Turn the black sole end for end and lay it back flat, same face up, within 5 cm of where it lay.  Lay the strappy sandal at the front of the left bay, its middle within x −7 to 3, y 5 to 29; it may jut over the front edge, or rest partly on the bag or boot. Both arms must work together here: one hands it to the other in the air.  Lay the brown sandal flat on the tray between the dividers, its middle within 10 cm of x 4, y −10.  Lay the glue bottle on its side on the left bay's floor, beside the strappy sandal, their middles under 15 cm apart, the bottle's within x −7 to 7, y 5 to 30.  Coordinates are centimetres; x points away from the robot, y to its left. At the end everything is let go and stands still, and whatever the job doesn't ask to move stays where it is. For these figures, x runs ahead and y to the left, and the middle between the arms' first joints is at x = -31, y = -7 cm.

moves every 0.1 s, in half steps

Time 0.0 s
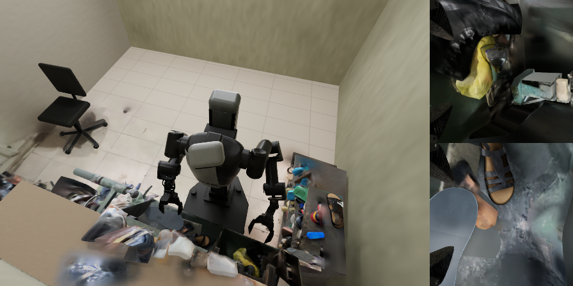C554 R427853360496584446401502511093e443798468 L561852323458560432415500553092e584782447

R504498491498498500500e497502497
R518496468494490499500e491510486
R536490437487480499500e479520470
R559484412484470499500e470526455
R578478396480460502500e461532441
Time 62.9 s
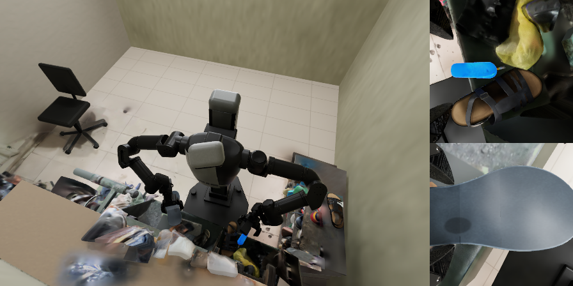C554 R428870371504597476596503529089e373763432 L549858339486597480420501561092e623744366

R497494486493410524490
R503494487494410522490
R501492487493410524490
R504492491493410524490
R504504491501444512490
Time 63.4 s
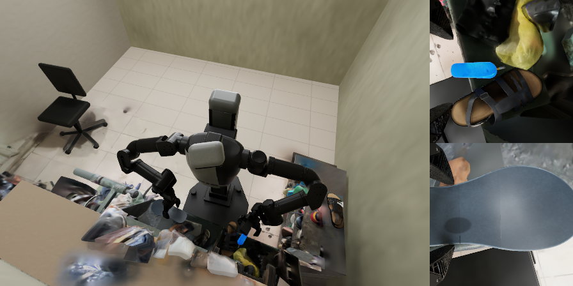C554 R428870369505597475548520585089e373765425 L549858339486597480420501561092e623744366

R498516488507474503490
R492520479508494498490
R489520476508500498490
R491520475508500498490
R491522475507500496490
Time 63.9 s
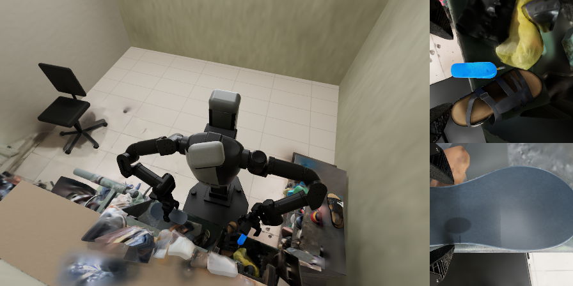C554 R428875367509598484542511590089e374766419 L549858339486597480420501561092e623744366

R491524475507500496490
R490520480
R493518485502500500490
R494518491
R494520491
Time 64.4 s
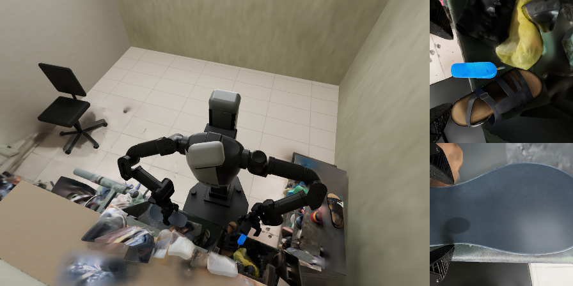C554 R427881364510599488542507591089e375767416 L549858339486597480420501561092e623744366

R494522493
R495514495500500502514
R495504497500500502505
R497500495
R495498495
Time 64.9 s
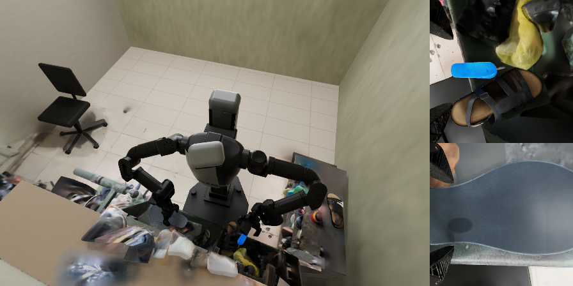C554 R427883364510599488542507591092e376769415 L549858339486597480420501561092e623744366

R495498495
R495498495
R495500495
R497488497
R498476498
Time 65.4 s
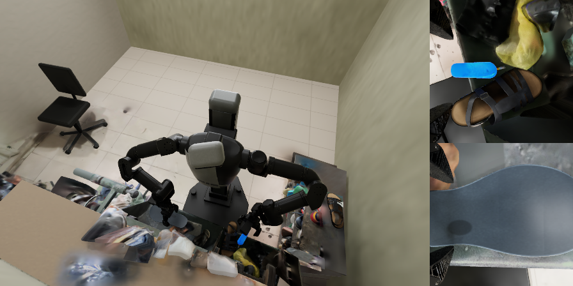C554 R426882364509599488542507591092e375768416 L549858339486597480420501561092e623744366

R502468500
R502472500
R505472503
R504472507
R506470509
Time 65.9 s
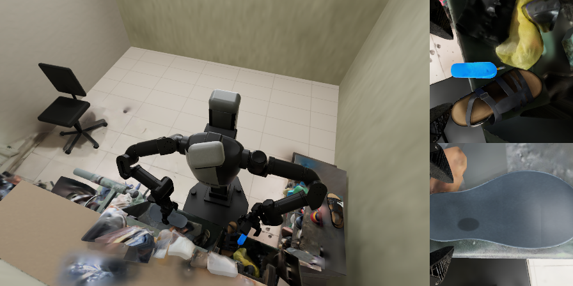C554 R426875365509599488542507591092e374765417 L549858339486597480420501561092e623744366

R506470507
R506470507
R504472507
R504474507
R503484503
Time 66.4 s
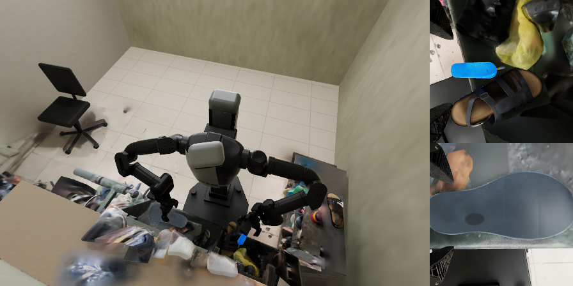C554 R427868367509599488542507591092e372762419 L549858339486597480420501561092e623744366

R502494500
hold
hold
hold
hold
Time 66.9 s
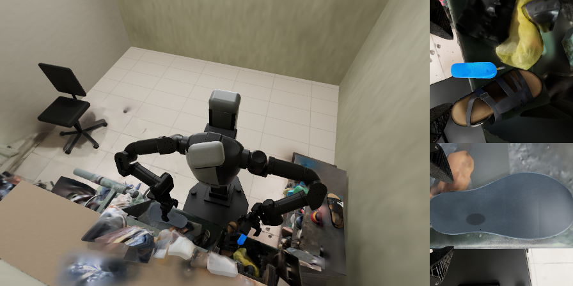C554 R427868367509599488542507591092e372762419 L549858339486597480420501561092e623744366

hold
hold
hold
hold
hold
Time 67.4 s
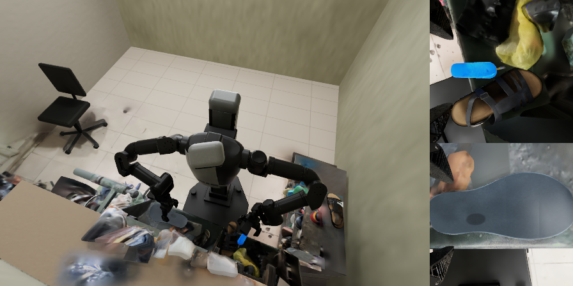C554 R427868367509599488542507591092e372762419 L549858339486597480420501561092e623744366

hold
hold
hold
hold
hold
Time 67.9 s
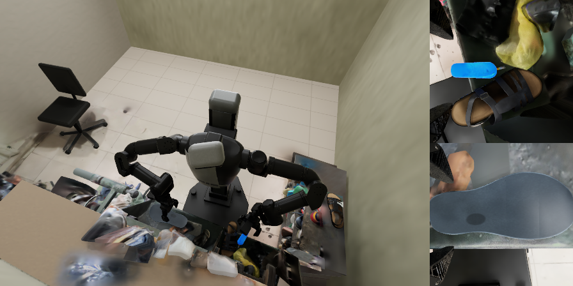C554 R427868367509599488542507591092e372762419 L549858339486597480420501561092e623744366

done
